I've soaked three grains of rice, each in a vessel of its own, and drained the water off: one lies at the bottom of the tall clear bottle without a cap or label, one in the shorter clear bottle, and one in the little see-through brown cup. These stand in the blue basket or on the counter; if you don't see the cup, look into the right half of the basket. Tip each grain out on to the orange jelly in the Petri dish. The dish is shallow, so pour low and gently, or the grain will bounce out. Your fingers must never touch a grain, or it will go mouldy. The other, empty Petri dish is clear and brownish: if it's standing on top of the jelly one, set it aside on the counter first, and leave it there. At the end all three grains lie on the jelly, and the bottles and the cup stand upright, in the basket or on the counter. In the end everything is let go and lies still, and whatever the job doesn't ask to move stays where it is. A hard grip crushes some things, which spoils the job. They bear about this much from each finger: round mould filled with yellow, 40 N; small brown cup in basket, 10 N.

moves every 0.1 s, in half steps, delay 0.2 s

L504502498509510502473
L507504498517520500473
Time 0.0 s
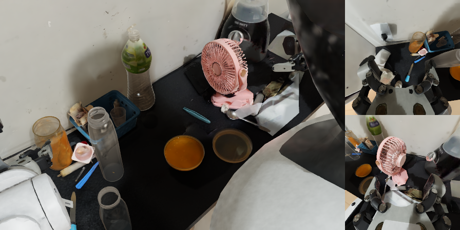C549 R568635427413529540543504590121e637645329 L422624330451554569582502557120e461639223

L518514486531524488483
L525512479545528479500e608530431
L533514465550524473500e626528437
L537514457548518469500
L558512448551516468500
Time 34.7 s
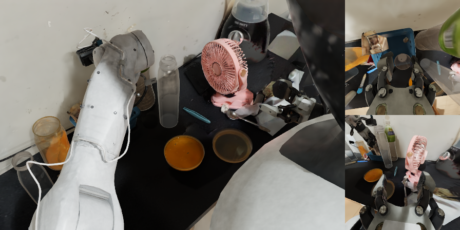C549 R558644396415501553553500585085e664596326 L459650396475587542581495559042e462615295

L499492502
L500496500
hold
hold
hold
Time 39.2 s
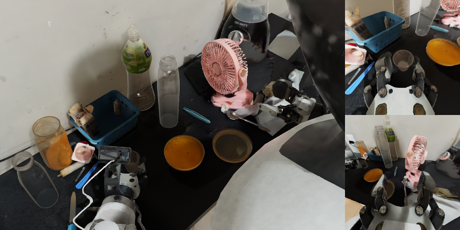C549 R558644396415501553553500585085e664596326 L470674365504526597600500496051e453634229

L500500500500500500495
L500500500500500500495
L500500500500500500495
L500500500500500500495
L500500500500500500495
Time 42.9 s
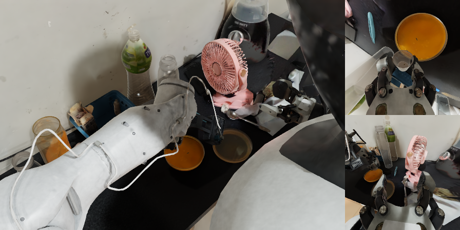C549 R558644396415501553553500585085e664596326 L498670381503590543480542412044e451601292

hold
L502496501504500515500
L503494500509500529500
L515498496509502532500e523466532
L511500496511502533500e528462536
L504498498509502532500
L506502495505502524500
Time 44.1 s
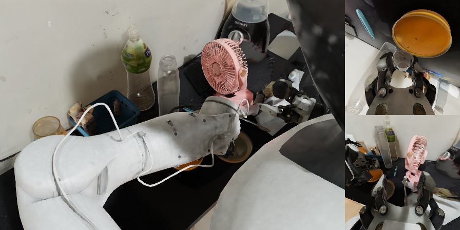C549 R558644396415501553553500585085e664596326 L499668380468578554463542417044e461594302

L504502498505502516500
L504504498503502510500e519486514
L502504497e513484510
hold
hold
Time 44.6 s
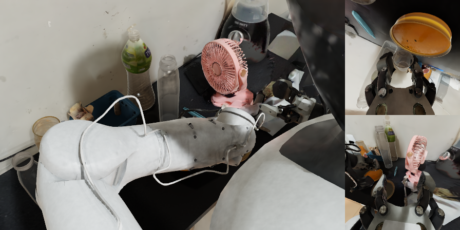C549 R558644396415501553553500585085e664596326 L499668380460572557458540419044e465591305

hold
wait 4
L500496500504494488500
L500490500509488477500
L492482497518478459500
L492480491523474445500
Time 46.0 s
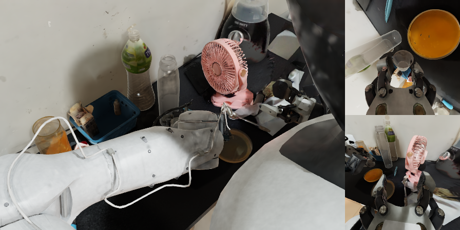C549 R558644396415501553553500585085e664596326 L494661378485570570512571431044e447594287

L460496473526474442500
L457504471526474442500
L456506472524474441500e481558384
L451518469520474440500
L450524470521474438500
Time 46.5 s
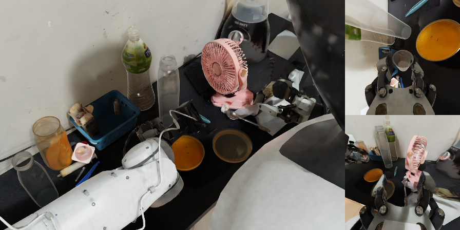C549 R558644396415501553553500585085e664596326 L485658372501554584563565457044e436604261

L448534469518474439500
L445542470515474439500
L447548473515474439500
L453554475515472439500
L469552482512478454500
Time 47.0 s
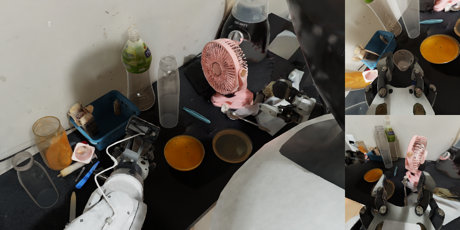C549 R558644396415501553553500585085e664596326 L474663367508534594596525484044e438615241

L482546487508484469500
L495536494503492482500
L501534496499498494500e516524495
L500520497498498499518e512516494
L501512496498498499518
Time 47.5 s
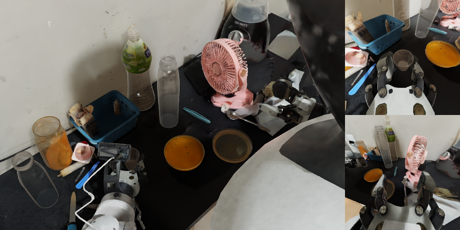C549 R558644396415501553553500585085e664596326 L470672365504525597600501496044e442623235

L500506497500500500512
L501504498
L502504497
L502504497
L500504497
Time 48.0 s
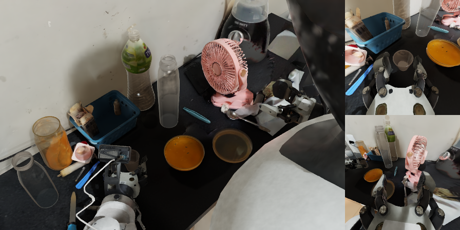C549 R558644396415501553553500585085e664596326 L470673365504525597600501496061e443624235

hold
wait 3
L499490484
L498480466
L497464443
L498456426
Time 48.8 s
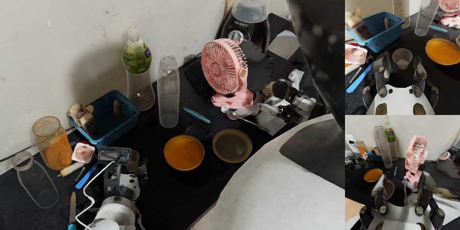C549 R558644396415501553553500585085e664596326 L470672362504525597600501496061e443622231

L499462437
L499472454
L501484478
L499496492
L500500500
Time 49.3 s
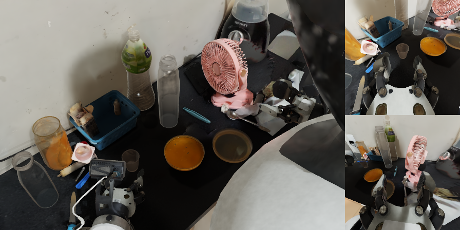C549 R558644396415501553553500585085e664596326 L469664349504525597600501496061e442614221

hold
hold
hold
hold
hold
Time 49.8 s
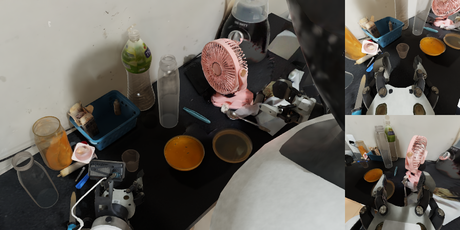C549 R558644396415501553553500585085e664596326 L469664349504525597600501496061e442614220

hold
hold
hold
hold
hold
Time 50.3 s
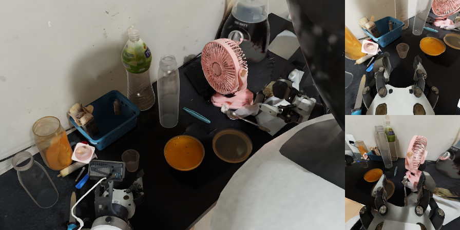C549 R558644396415501553553500585085e664596326 L469664349504526597600501496061e442614220

hold
hold
hold
hold
hold
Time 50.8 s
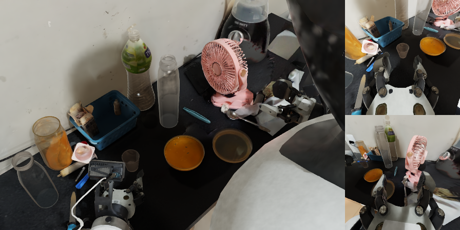C549 R558644396415501553553500585085e664596326 L469664349504526597600501496061e442614220

done
